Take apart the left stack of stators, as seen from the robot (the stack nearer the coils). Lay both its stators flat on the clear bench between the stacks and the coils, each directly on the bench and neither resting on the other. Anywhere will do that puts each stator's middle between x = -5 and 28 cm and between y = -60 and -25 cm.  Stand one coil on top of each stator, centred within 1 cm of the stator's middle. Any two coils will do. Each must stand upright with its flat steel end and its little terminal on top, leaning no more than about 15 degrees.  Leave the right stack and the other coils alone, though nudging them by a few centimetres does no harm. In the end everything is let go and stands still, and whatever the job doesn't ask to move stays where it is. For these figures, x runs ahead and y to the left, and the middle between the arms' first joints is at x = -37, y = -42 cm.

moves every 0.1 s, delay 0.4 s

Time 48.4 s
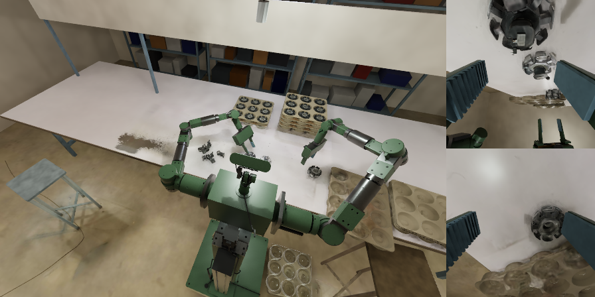C548 R636737438500600500581500559086e668639366 L551753473547577456568500573070e439705478

hold
hold
hold
hold
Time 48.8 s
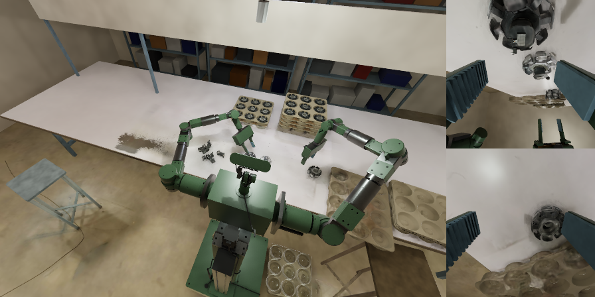C548 R636737438500600500581500559086e668639366 L551753473547577456568500573070e439705478

hold
hold
hold
hold
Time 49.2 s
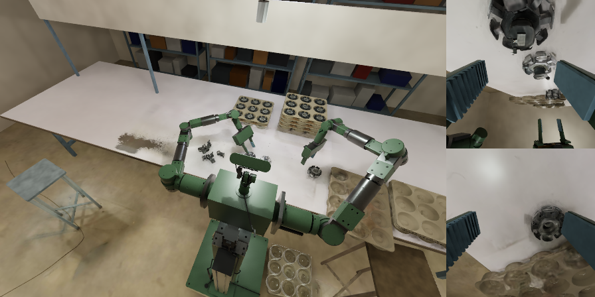C548 R636737438500600500581500559086e668639366 L551753473547577456568500573070e439705478

done
